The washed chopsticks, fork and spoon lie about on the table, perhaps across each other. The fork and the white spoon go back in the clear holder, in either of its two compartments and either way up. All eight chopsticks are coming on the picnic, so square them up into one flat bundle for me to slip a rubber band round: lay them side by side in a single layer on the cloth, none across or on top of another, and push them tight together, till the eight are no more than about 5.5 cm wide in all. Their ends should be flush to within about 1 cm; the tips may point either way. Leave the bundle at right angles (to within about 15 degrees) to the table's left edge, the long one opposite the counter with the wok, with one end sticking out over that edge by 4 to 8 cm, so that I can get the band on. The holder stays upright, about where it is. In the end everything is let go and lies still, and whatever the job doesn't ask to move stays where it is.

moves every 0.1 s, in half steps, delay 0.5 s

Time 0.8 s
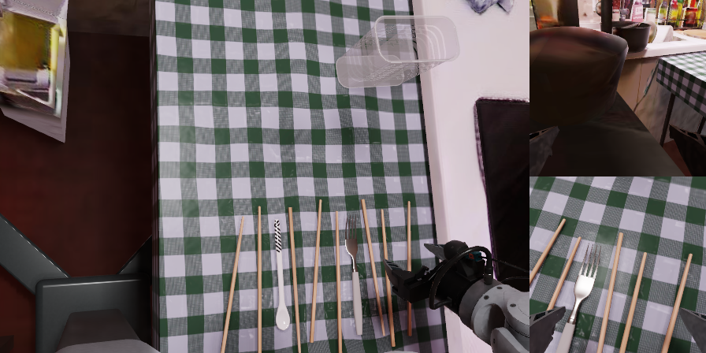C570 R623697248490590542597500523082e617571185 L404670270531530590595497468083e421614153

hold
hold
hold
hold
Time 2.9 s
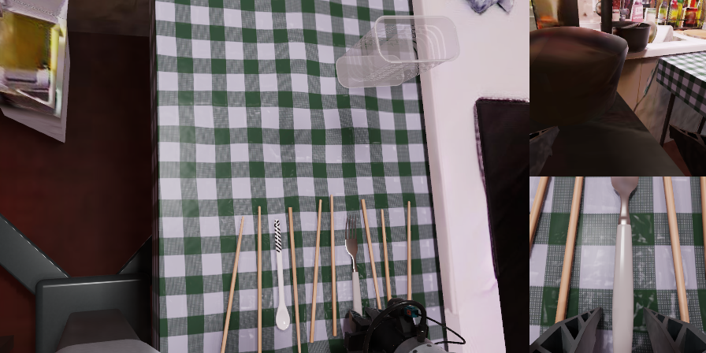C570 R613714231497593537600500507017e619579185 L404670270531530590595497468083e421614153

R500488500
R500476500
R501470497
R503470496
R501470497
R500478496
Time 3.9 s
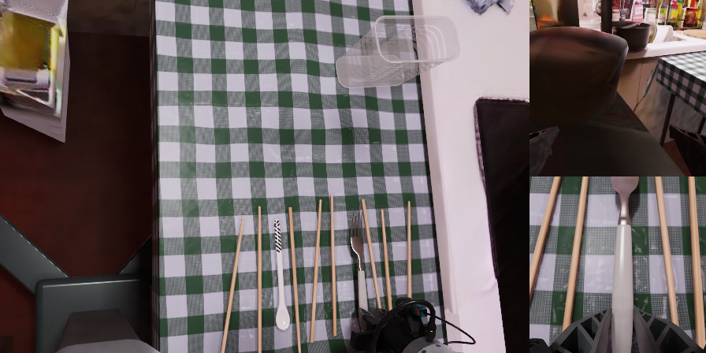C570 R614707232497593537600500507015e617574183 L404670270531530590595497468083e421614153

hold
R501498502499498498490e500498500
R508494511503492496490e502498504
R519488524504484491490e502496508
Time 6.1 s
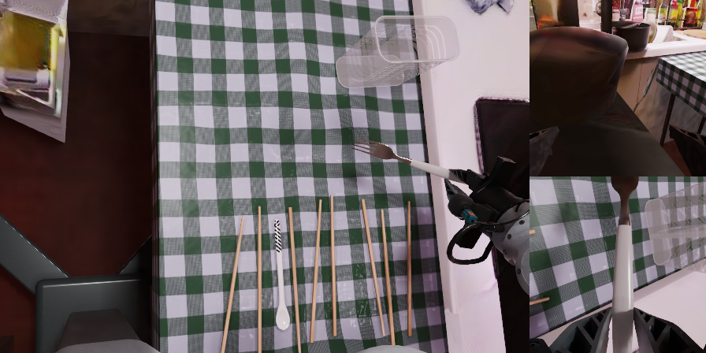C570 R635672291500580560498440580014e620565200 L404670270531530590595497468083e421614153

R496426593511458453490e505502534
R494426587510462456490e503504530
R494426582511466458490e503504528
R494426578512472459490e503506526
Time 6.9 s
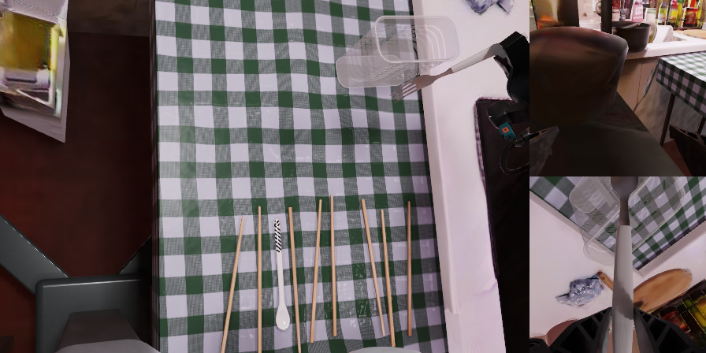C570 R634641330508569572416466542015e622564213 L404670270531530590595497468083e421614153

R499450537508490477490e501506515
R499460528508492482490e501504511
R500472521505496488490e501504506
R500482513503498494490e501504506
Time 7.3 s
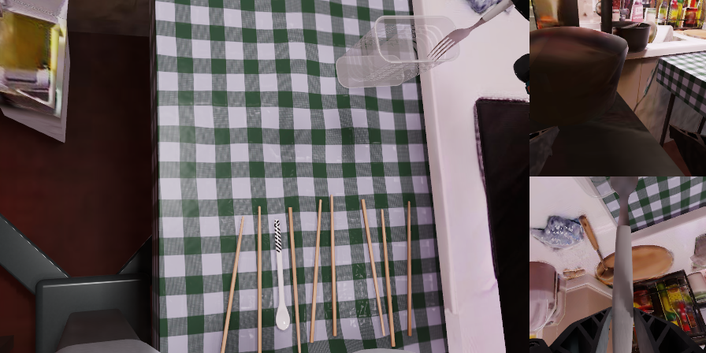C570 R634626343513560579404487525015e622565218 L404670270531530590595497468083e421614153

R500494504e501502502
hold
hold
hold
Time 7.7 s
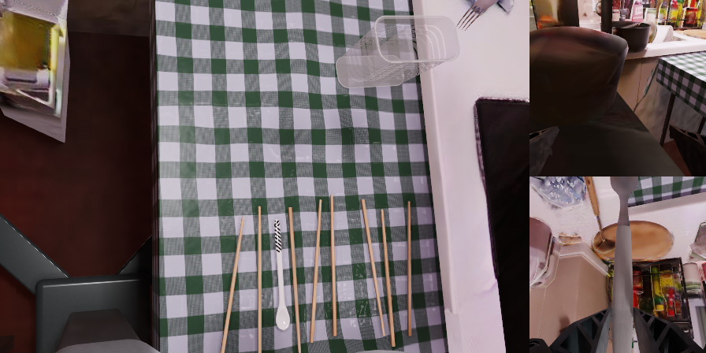C570 R634617349516554583402499520015e623565220 L404670270531530590595497468083e421614153

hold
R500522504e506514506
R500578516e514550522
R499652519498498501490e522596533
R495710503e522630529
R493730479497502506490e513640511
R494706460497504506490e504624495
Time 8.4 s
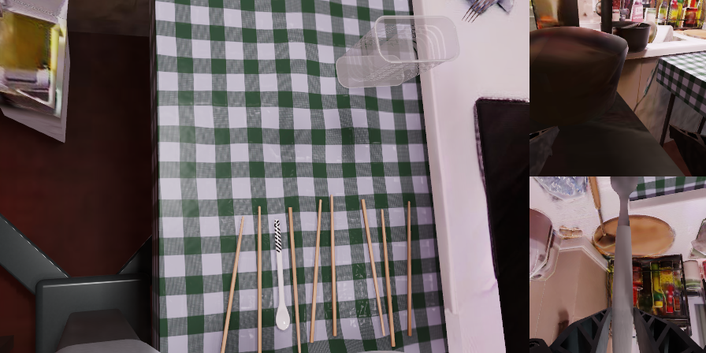C570 R634617350517552584402501519015e624570221 L404670270531530590595497468083e421614153

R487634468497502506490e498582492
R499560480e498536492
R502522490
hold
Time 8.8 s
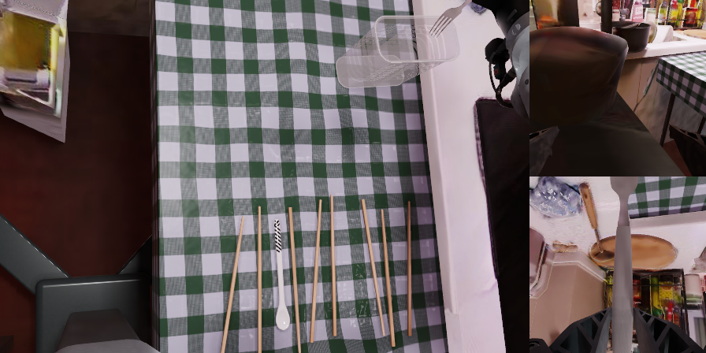C570 R635651351517552584402503518015e626586225 L404670270531530590595497468083e421614153

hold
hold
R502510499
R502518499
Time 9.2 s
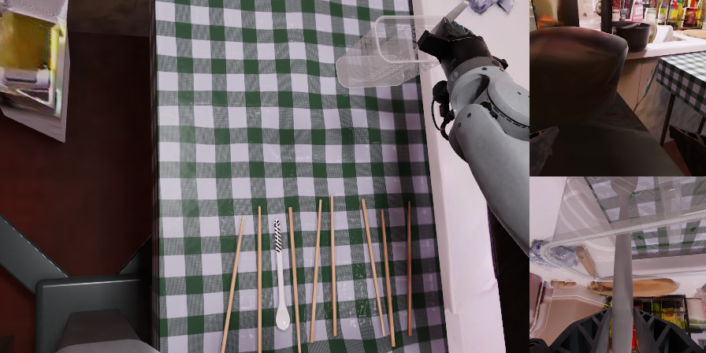C570 R633668347516553583402500519015e626599224 L404670270531530590595497468083e421614153

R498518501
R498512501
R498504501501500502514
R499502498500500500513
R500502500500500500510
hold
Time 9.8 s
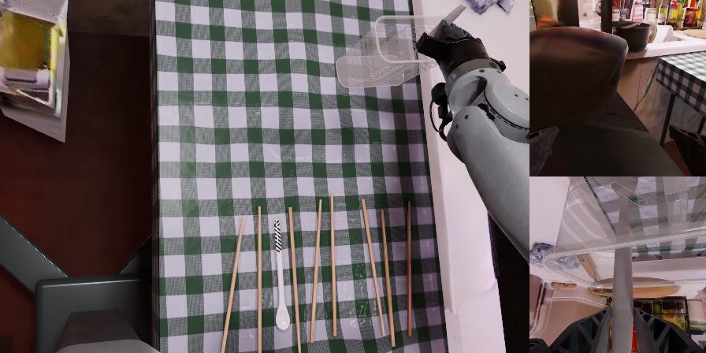C570 R634670347517553583402501519015e626601224 L404670270531530590595497468083e421614153

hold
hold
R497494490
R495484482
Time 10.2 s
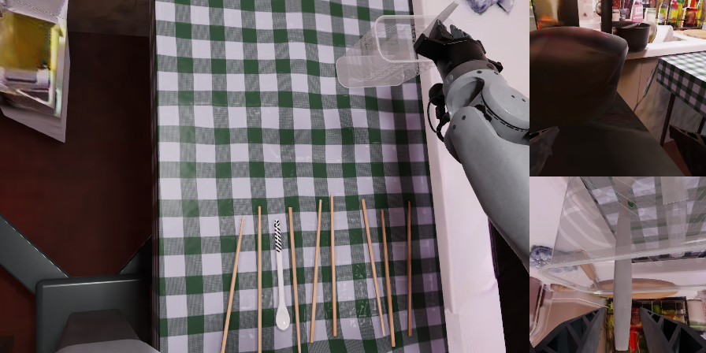C570 R633671347516553583402500519026e626602224 L404670270531530590595497468083e421614153

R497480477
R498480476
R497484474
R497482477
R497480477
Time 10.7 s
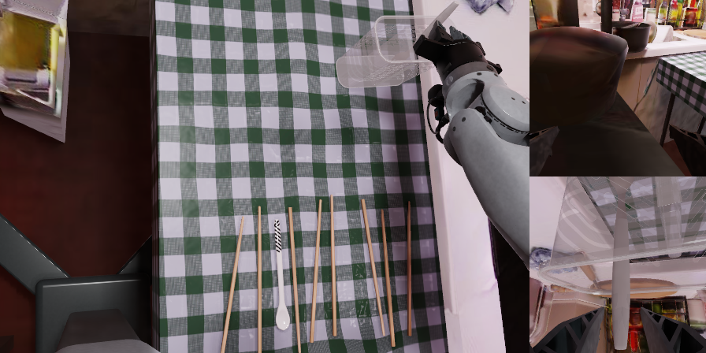C570 R633670346516553583402498520026e626597225 L404670270531530590595497468083e421614153

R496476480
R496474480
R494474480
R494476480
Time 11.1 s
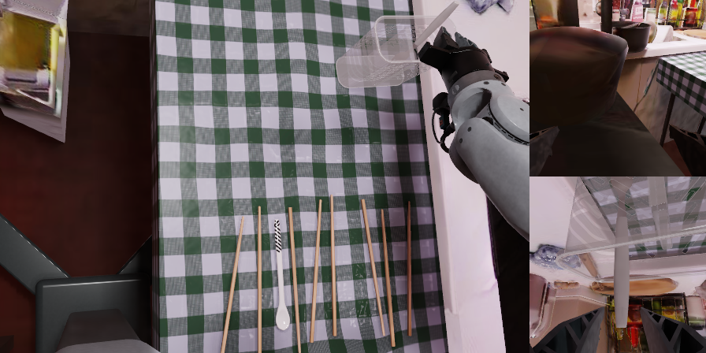C570 R632666341516553583402499520026e626583227 L404670270531530590595497468083e421614153

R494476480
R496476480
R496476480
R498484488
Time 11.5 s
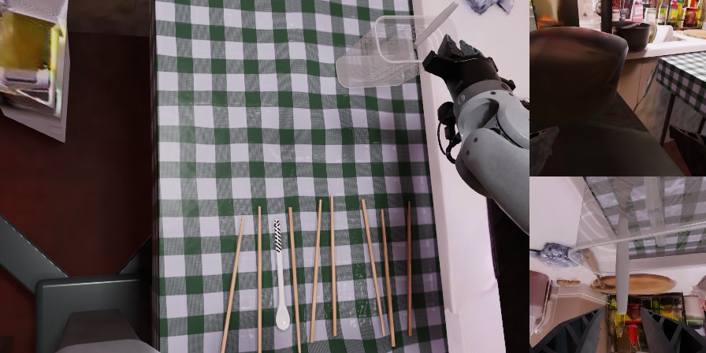C570 R631662336516553583402500520026e624573228 L404670270531530590595497468083e421614153

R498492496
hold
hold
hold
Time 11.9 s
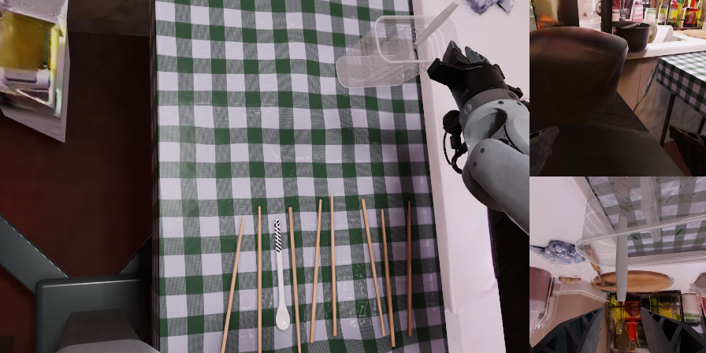C570 R630659332516553583402500519026e622566227 L404670270531530590595497468083e421614153

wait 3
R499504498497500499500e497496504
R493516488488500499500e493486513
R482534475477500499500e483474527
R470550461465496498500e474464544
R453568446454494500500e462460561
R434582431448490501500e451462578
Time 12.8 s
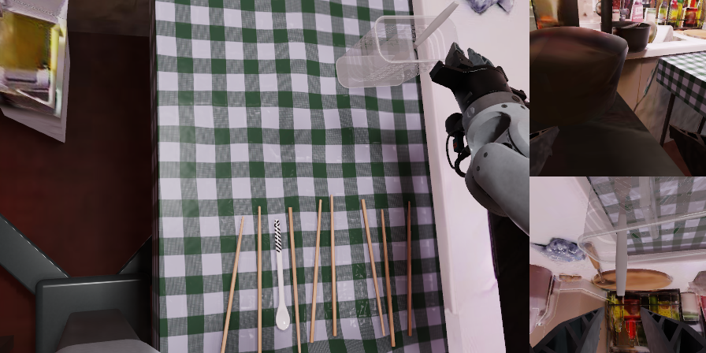C570 R630658331516554583402500519026e620563228 L404670270531530590595497468083e421614153

R411596414439486501500e441472593
R396608390433486502500e433486604
R384608372432484505500e429502609
R381604350430482506500e425518606
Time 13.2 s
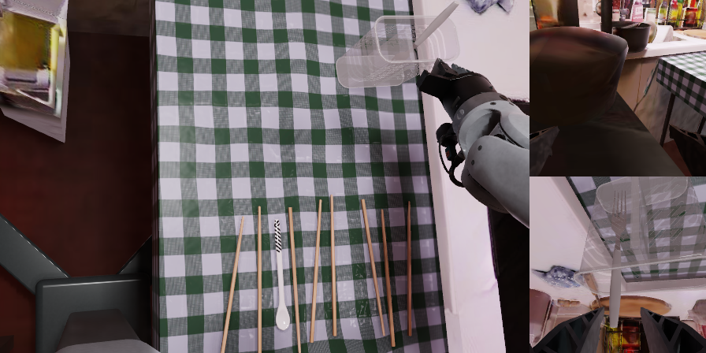C570 R625667324515571569402503519026e616558236 L404670270531530590595497468083e421614153

R382592339430482506500e426532599
R391574339436484507500e433542586
R407554352446486506500e442544570
R429534381459490504500e454538550
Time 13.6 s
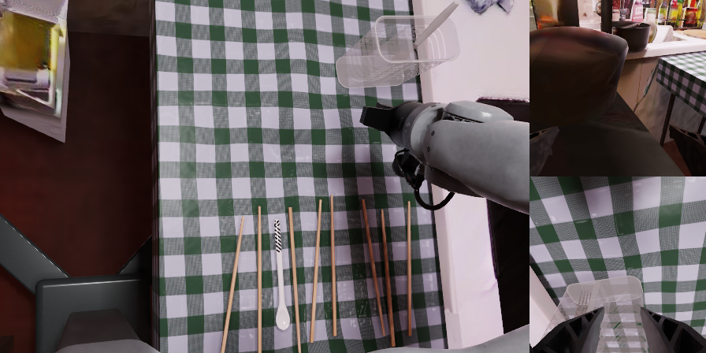C570 R604687303508594532401506508026e604555254 L404670270531530590595497468083e421614153

R459518424474494503500e470526529
R485508467489496501500e489512513
R495502491
hold
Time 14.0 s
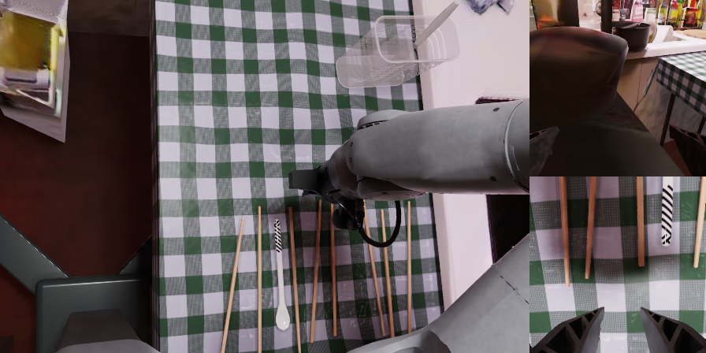C570 R582702273502599490400502497026e592560270 L404670270531530590595497468083e421614153

hold
hold
R498512496
R498524496
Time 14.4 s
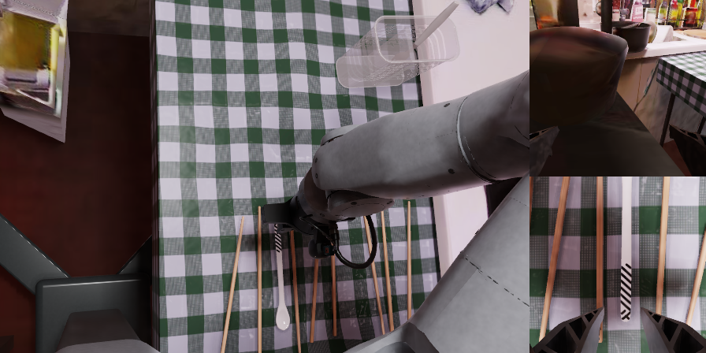C570 R577704264501598479400500495026e587564275 L404670270531530590595497468083e421614153

R499532498
R499532498
R499528498497500499500
R500520500
R501516497
R501518497
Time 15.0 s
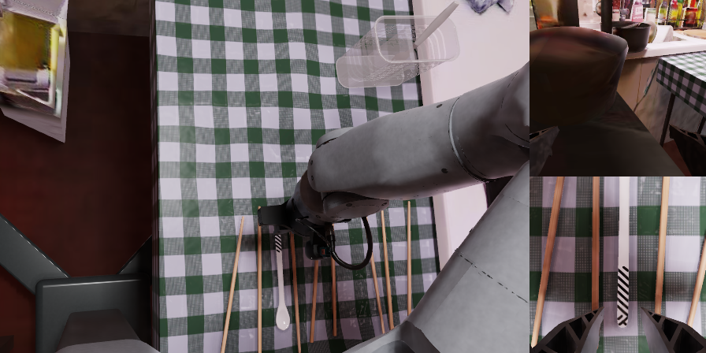C570 R577707263501598479400500494026e587567276 L404670270531530590595497468083e421614153

R502512499
R502508499
R500508500
R501506502500500500474
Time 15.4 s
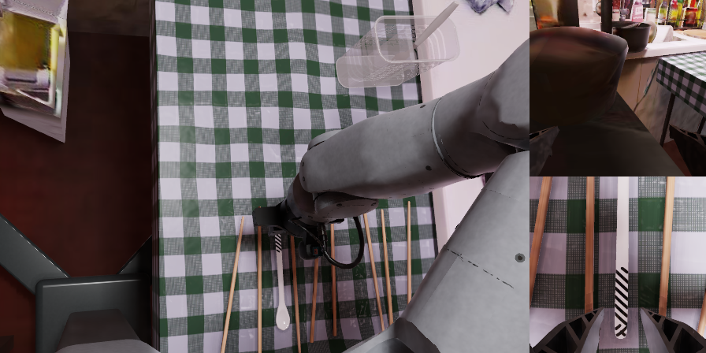C570 R576712263501597477400500494026e587572278 L404670270531530590595497468083e421614153

R501502502500500500474
R501502502500500500486
R501502502500500500491
R501502502501500502491
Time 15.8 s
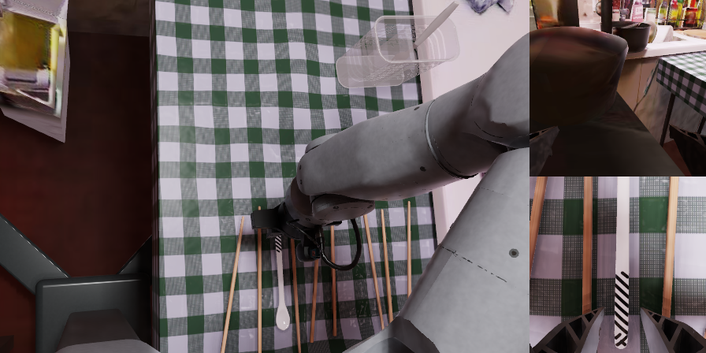C570 R576714262501597477400500494026e587574279 L404670270531530590595497468083e421614153

R501500502503500501491
R501488502
R501476502
R501470502
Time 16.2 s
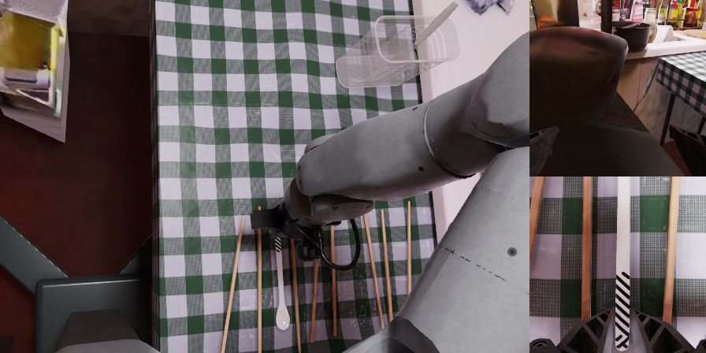C570 R577714262502597477400500494009e587574279 L404670270531530590595497468083e421614153

R500470500
R500468500
R501476502
R502488504
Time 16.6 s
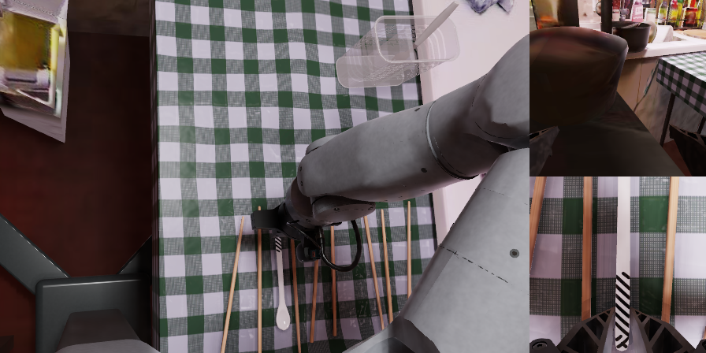C570 R576712262501598478400500494009e587572278 L404670270531530590595497468083e421614153

R503496501
hold
hold
hold
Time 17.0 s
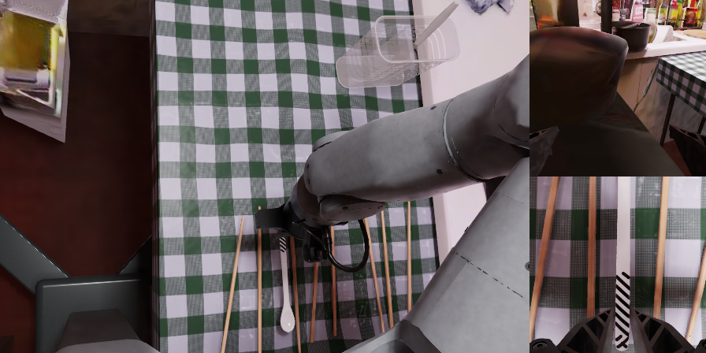C570 R576706262501598478400500494009e587567276 L404670270531530590595497468083e421614153

hold
R504498507e502498499
R511490528508500498491e509488491
R525480564519502497491e518474479
R536466592529502496491e528462464
R548452615538504495491e537454451
R554434630543506495491e544452438
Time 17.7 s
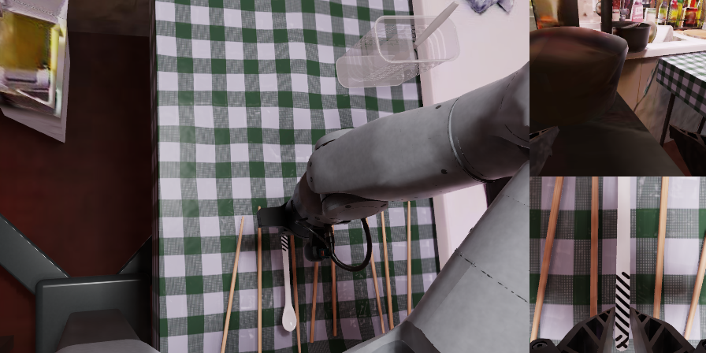C570 R577706262501597478400500494009e588565275 L404670270531530590595497468083e421614153

R560418642549506494491e549452426
R563402650554508496491e552458415
R565386642557510497491e555466407
R564374636559510496491e555478400
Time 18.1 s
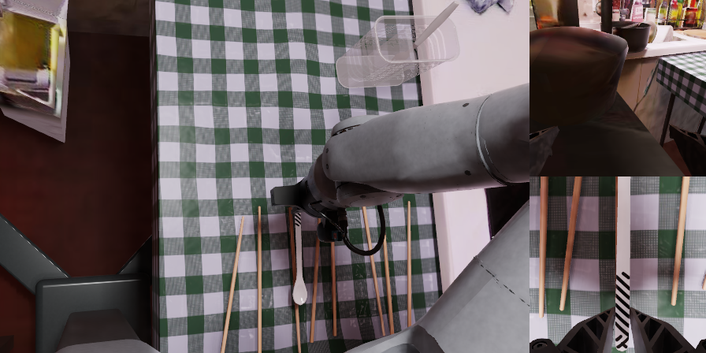C570 R583700278504600495400504495009e592559268 L404670270531530590595497468083e421614153

R560366624558510498491e555492400
R555360616556510499491e552504402
R552358601556510499491e548516408
R543360588556508502491e544528417
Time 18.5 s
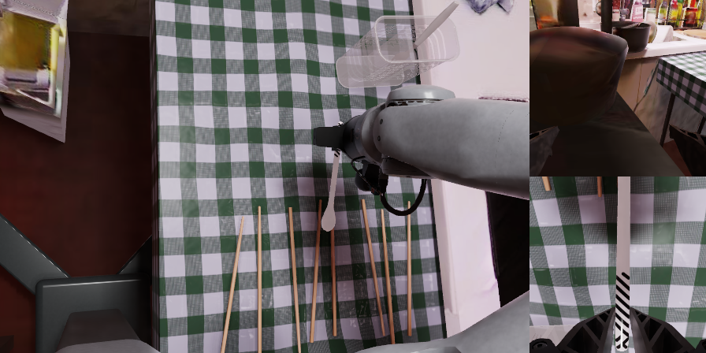C570 R596681306509595530400509501009e602552253 L404670270531530590595497468083e421614153

R537368573551508502491e540536426
R530374564548508504491e535540438
R521386552543506504491e528540451
R517400541536504503491e523538463
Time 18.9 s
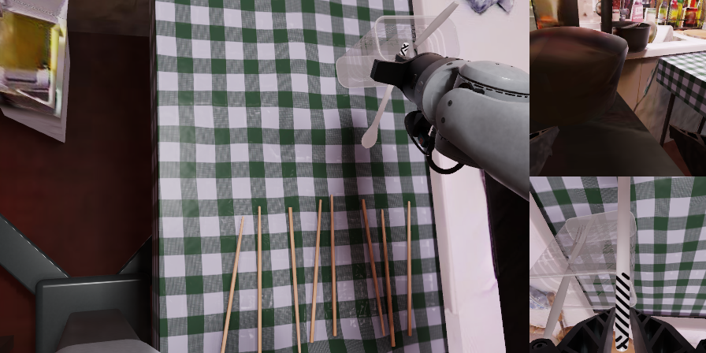C570 R608654329515576564401510511009e612551235 L404670270531530590595497468083e421614153

R512418530529502503491e519534472
R510436522523502501491e513526482
R505462513514502501491e509516491
R503484505505502502491e503508496
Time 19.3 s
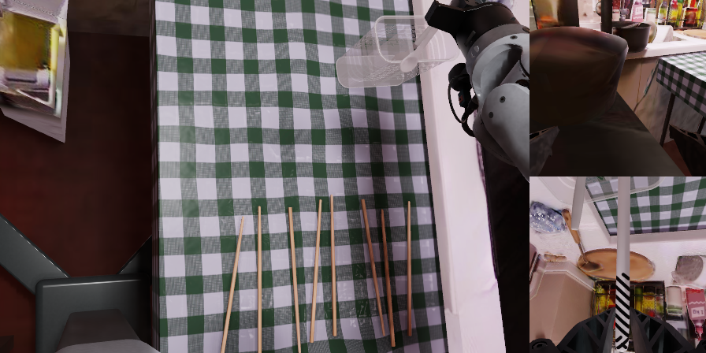C570 R615630342517551584402504518009e619557223 L404670270531530590595497468083e421614153

R502494504
hold
hold
hold
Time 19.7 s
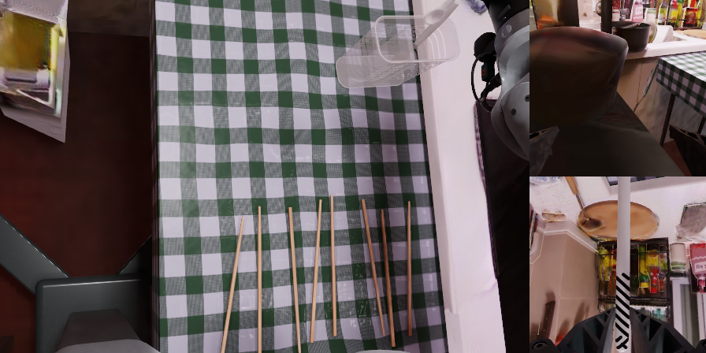C570 R616618346518538591402501519009e621562218 L404670270531530590595497468083e421614153

hold
hold
hold
hold
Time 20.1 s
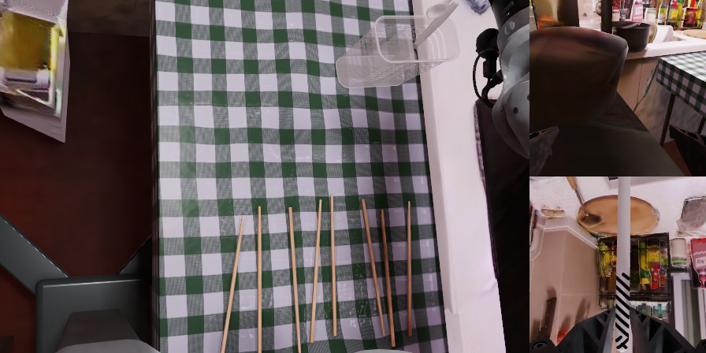C570 R616617346518538591402500520009e622565219 L404670270531530590595497468083e421614153

R500512504e503508505
R499546512500498500491e512534518
R499594519500496500491e521570532
R497640515e526602536
R495670503498500505491e521624530
R494684485498500505491e513632516
R496678468496502505491e503624501
R492646464496504505491e496600493
R494590472497504504491e494566489
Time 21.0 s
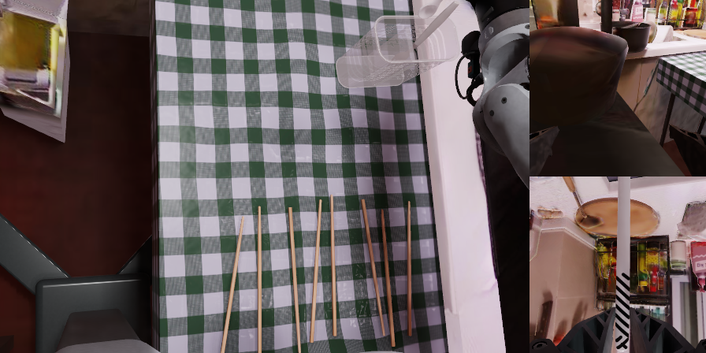C570 R617631350517536592402502518009e625576222 L404670270531530590595497468083e421614153

R499548480e498530492
R499516494
hold
hold
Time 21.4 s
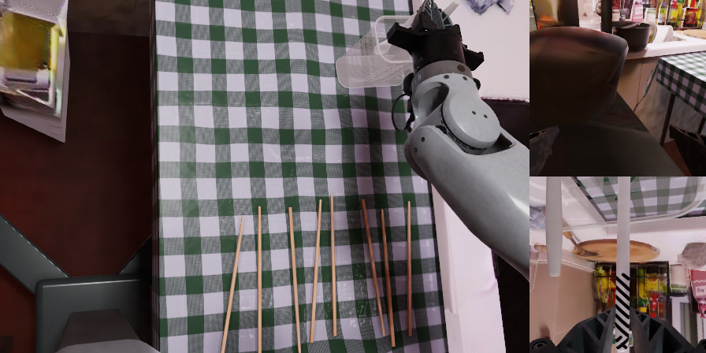C570 R616662346517536592402501518009e627596225 L404670270531530590595497468083e421614153

hold
hold
hold
hold
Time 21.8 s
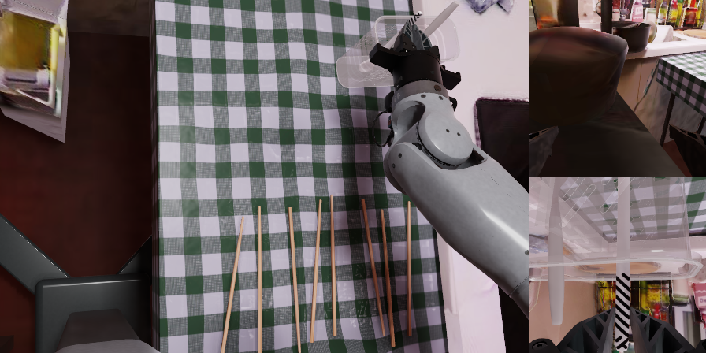C570 R616669344518538591402500520009e626603224 L404670270531530590595497468083e421614153

hold
R500508500
R500518500
R499518498
R497512499
R498504501501500502514
R498502501501500502514
R498500501500500500511
hold
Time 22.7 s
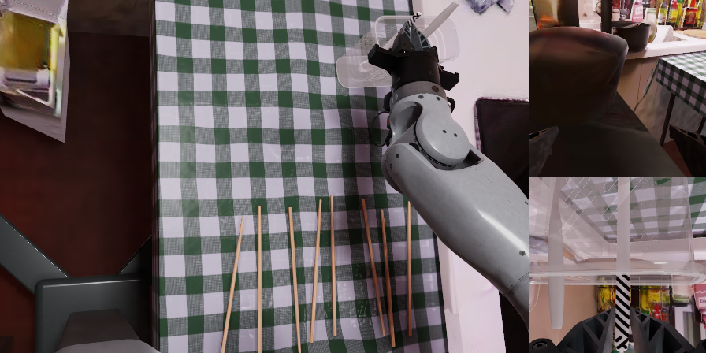C570 R616671344519538591402500520009e626604223 L404670270531530590595497468083e421614153

hold
hold
hold
R497492490
